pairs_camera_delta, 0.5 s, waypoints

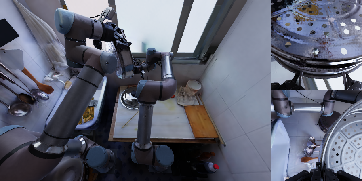R -105 -141 829, -87 29 -40, 11 -67 -73, 6. L -50 -295 574, 66 -19 73, -46 -87 19, 88. Camera 945, -1 -63 -77

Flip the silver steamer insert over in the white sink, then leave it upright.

R: position x=+0 y=+0 z=+0 rotation rx=+0.1 ry=+0.0 rz=+0.0 grip=-6 | L: position x=-68 y=-10 z=-67 rotation rx=+2.3 ry=-0.8 rz=-7.7
